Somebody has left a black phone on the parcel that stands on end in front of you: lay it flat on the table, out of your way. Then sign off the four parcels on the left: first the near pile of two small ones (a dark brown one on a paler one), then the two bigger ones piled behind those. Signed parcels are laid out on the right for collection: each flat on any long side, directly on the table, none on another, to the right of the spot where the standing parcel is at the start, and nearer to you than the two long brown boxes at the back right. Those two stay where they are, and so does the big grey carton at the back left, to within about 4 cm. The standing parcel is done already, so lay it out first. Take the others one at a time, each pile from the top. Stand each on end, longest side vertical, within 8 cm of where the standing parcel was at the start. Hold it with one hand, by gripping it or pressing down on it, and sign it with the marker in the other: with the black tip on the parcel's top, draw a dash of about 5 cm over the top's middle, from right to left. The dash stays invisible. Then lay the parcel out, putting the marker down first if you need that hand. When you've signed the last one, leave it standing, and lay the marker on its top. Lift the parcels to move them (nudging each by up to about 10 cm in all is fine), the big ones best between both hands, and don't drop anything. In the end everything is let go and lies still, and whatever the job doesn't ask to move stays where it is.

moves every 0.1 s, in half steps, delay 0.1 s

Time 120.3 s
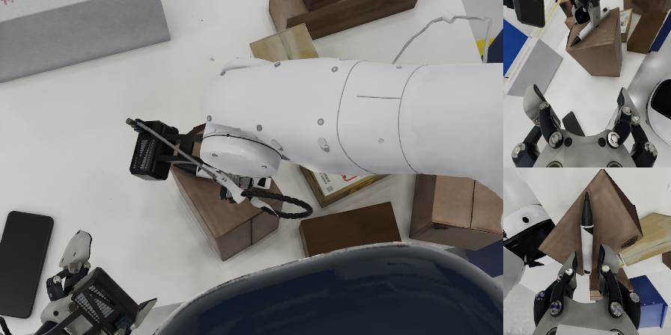C574 R495704308491600504519497598035e560595281 L463701277548543577565542436115e391635174

R547458521503500515540
R553474520503500513540e583486505
R553480520503500515540e585494503
R554484516500500518537
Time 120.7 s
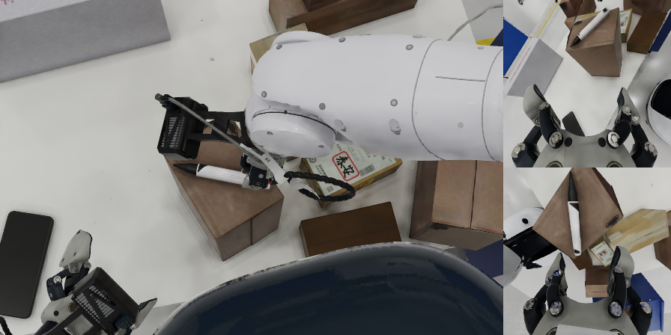C574 R503697312483598507519497598084e573590280 L463701277548543577565542436115e391635174

R557486519503500515523
R536490512502500509509
R529492509500500508500
R526490510502500509500
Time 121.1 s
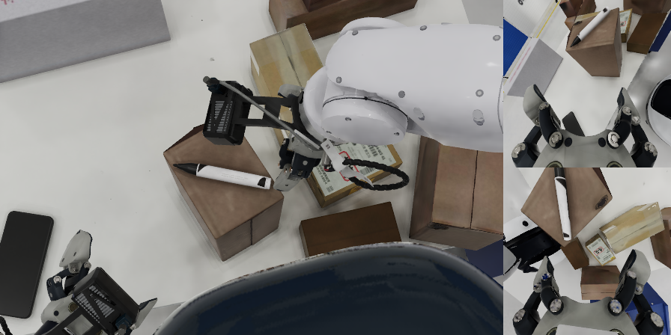C574 R512695315474596508519497598114e586589279 L463701277548543577565542436115e391635174

R530492511502500509500
R521492507501500506500e542510497
R519494506501500504500e535512500
R512496503501500506500
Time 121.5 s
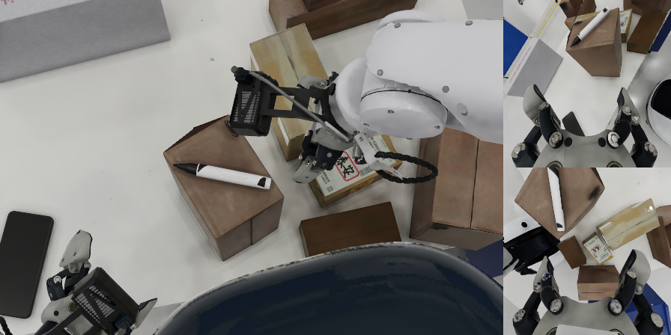C574 R518693318470595509519497598114e594590278 L463701277548543577565542436115e391635174

R510496502
R511496505499500504500
R511494505
R511496505501500504500
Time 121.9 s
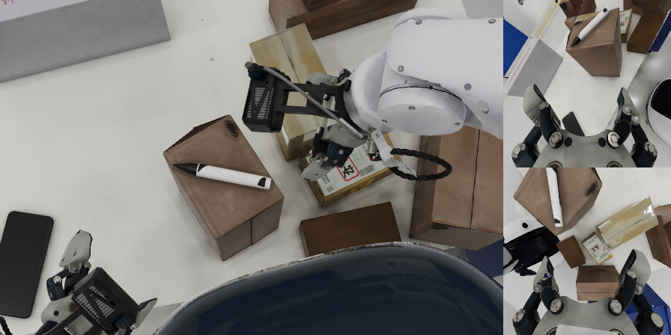C574 R521693318467594509519497598114e598591277 L463701277548543577565542436115e391635174

R504496501
hold
hold
hold
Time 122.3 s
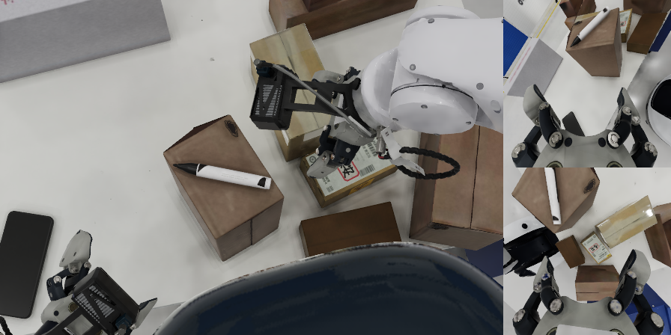C574 R522692319466594509519497598114e600591277 L463701277548543577565542436115e391635174

hold
hold
hold
hold
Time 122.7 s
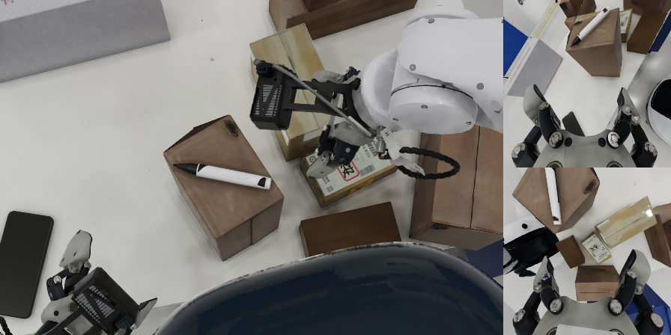C574 R522692319466593509519497598114e600591277 L463701277548543577565542436115e391635174

hold
hold
hold
hold
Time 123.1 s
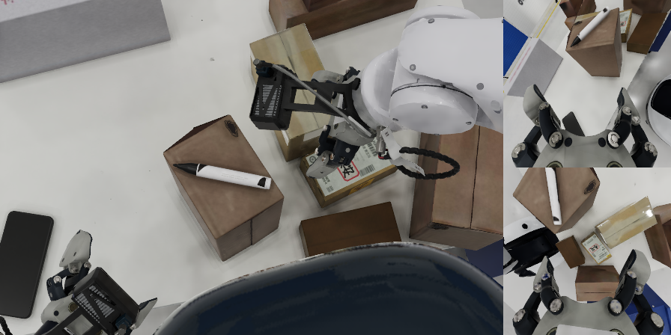C574 R522692319466593509519497598114e600591277 L463701277548543577565542436115e391635174

hold
hold
hold
hold
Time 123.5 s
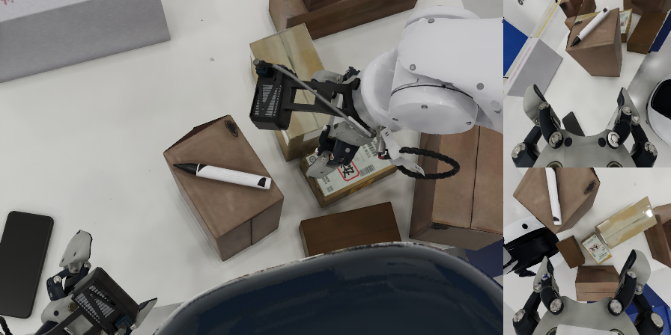C574 R522692319466593509519497598114e600591277 L463701277548543577565542436115e391635174

done
